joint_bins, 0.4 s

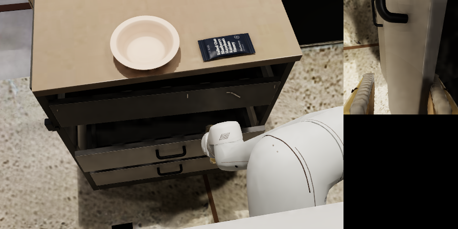R joints 4 46 21 106 -84 22 6, 609 -161 -382, 44 0 -90, 90 0 44, 91. Camera 152 39 690, 48 -8 -88, -16 -99 0

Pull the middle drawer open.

162 103 96 175 213 103 76 144
